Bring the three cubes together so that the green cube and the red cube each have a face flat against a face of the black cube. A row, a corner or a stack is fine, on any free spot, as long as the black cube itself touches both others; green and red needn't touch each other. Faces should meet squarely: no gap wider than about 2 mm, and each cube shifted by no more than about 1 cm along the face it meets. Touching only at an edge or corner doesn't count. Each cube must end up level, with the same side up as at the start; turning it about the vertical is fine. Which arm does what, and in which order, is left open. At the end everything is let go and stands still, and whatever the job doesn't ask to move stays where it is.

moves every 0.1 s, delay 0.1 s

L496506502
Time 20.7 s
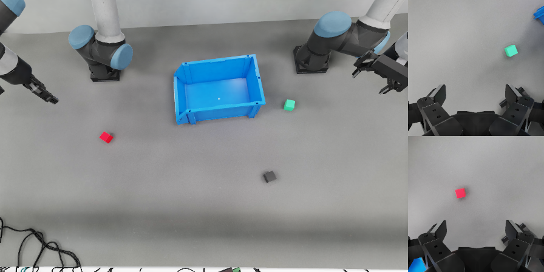C572 R363657340501600498426502567085 L625659342500600501426499567085

L492513505
L481529511500495500500
L474541515500491500500
L466553519500486500500
L464556520500485500500
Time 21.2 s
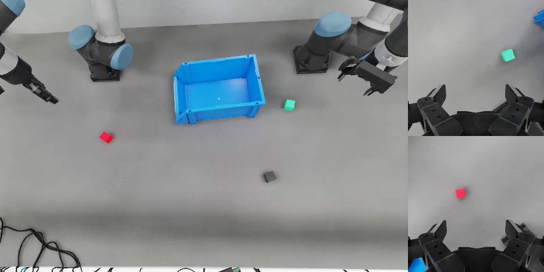C572 R362657340501600498426502567085 L617670346500600501421499561085

L463558522500483500500
L463558522500483500500
L463558522500483500500
L463558521500484499500
L468552519500487499500
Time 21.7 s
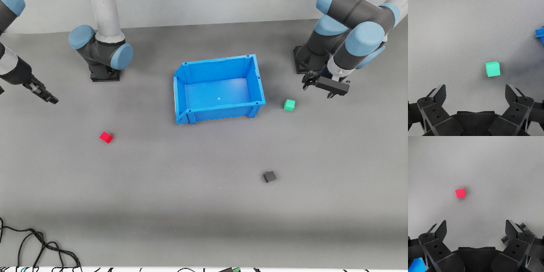C572 R362657340501600498426502567085 L600695355499600500408499538085

L473546517500490499500
L483532512501495499500
L489523509
L497511505
L499507503
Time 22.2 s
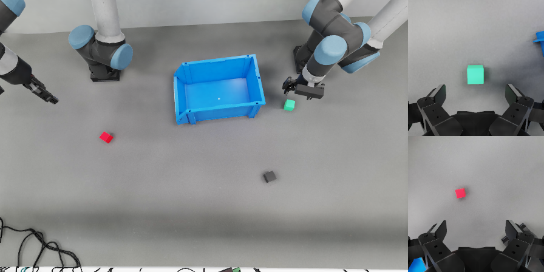C572 R362657340501600498426502567085 L589711361500600500404500528085

L502503502
L502503502
L502502502
L502502501
L501501501
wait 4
L501508500500499500480
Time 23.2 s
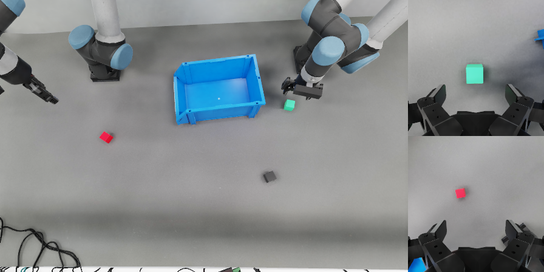C572 R362657340501600498426502567085 L589712361500600500404500528085

L501515500500499500480
L502533500500499500480
L501545500500499500495
L501548500
L501540500
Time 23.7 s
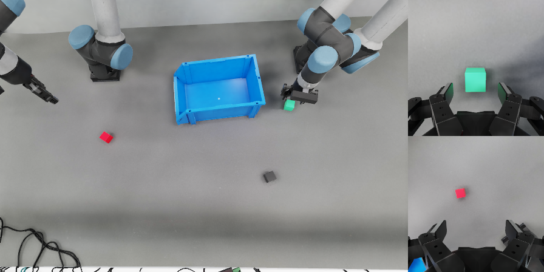C572 R362657340501600498426502567085 L590725361500600500404500527065

L501527500
L501519500
L500509500
L500504500
hold
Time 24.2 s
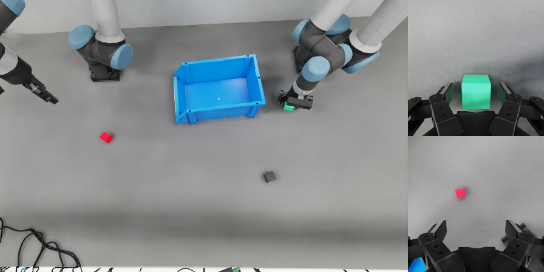C572 R362657340501600498426502567085 L590735361500600500404500526065

hold
L499500500500500500460
L499499500500500500460
L500499500500500500460
L500499499500500501460
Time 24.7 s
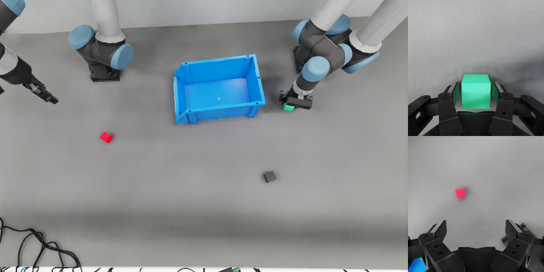C572 R362657340501600498426502567085 L590735362500600501404500526042

L499500499499500501466
L499499499499500501466
L499499499500500500466
L500498500
hold
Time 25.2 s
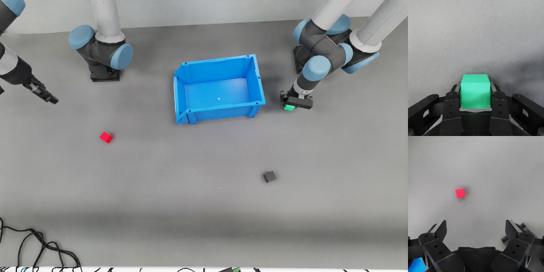C572 R362657340501600498426502567085 L590734362500600500404500526034

L499491500
L499482500
L498468490
L497460481
L494465457
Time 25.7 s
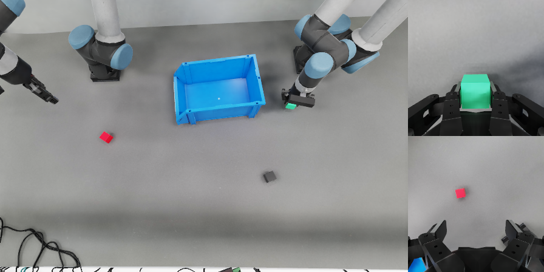C572 R362657340501600498426502567085 L590727360501600501404501526034

L493476441
L484491430
L476496432
L459500441
L449499449
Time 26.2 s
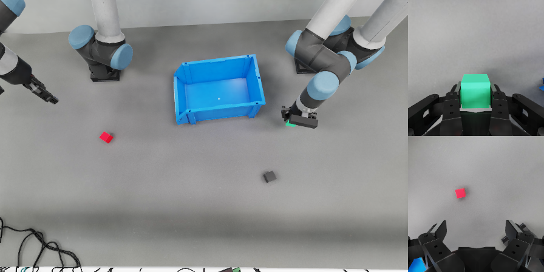C572 R362657340501600498426502567085 L583719333500600500404500526034

L438499461
L434500467
L430500474
L430500476
L429500477
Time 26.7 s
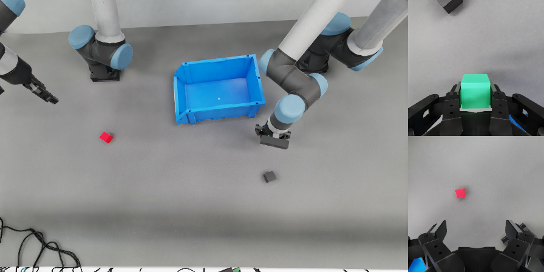C572 R362657340501600498426502567085 L554719316500600500404500526034

L429501477
L429507477
L430512477
L445524482
L458531487
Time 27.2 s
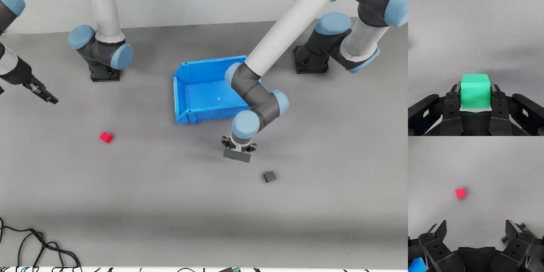C572 R362657340501600498426502567085 L522721306500600500404500526034

L479532494
L490526497
L499517500
L499512501
L500507501
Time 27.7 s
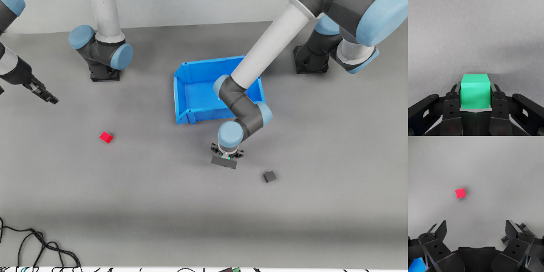C572 R362657340501600498426502567085 L514732303500600500404500526034

L500505501
L500503501
L500502501
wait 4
L500500500500500500514
L500500500500500500506
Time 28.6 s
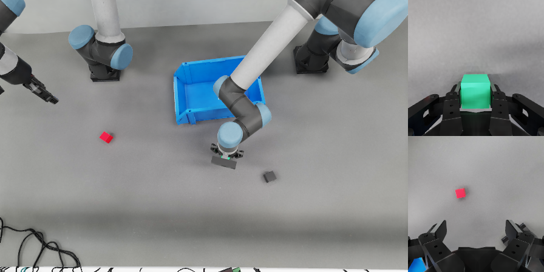C572 R362657340501600498426502567085 L514734303500600500404500526034

L500500500500500500518
L500500500500500500515
L500492500500500500540
L500485500500500500538
L506469496500499500533
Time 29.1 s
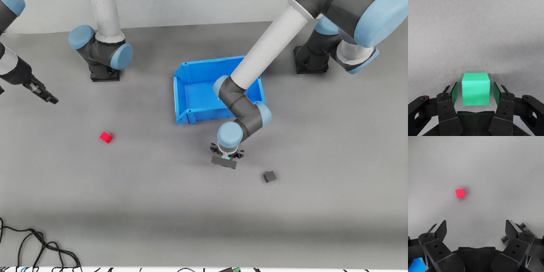C572 R363657340501600498426502567085 L514733304501600501404500526058

L511457492499498501521
L528454482499489501507
L541459474499481501500
L554471467499474501500
L557478465499473501500
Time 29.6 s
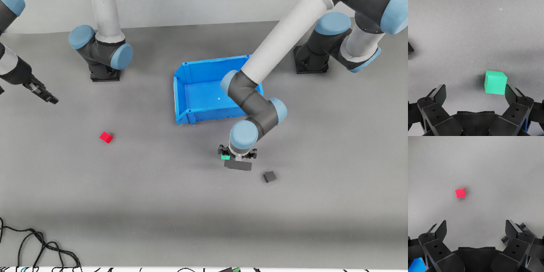C572 R363657340501600498426502567085 L526718297501600501401501511085

L559485464499472501500
L559487465500472500500
L553488469499477501500
L546489473499482501500
L531490481499490501500
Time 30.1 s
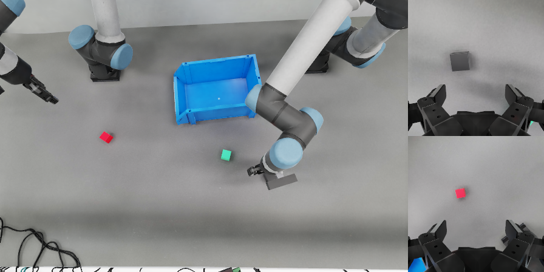C572 R363657340501600498426502567085 L551713283501600501405501470085

L521492486500495500500
L509494493
L504496496
L500497498
L500497498
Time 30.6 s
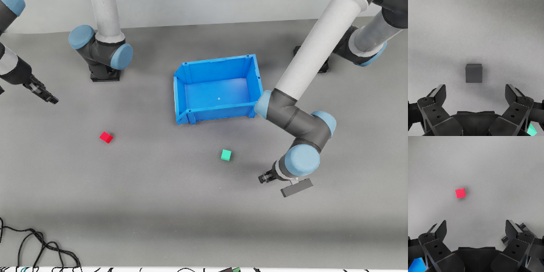C572 R363657340501600498426502567085 L558712278501600501407501464085

L501497498
L501497499
L500498499
L500498499
L500498499
hold
L501506501499500500480
L502514502499500500480
L503533502500500500481
L503548502501500500495
L502552502
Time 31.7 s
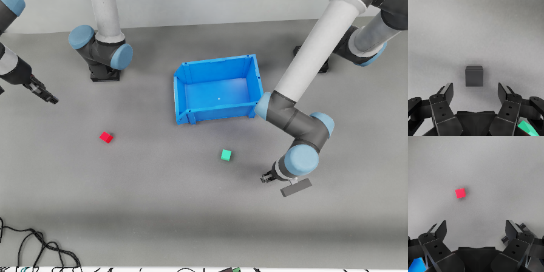C572 R363657340501600498426502567085 L559718278500600500407500464065

L502546503
L501533502
L501525502
L501513502
L501508502
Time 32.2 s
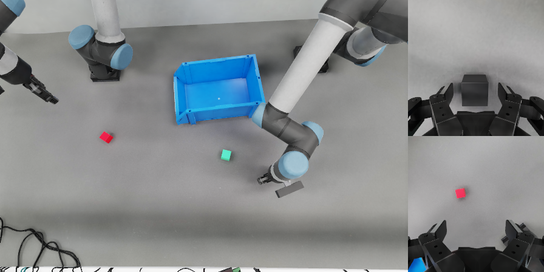C572 R363657340501600498426502567085 L559733278500600500407500464065

L501504502
L501504502
L501504502
L501504502
L501503501
L500502501
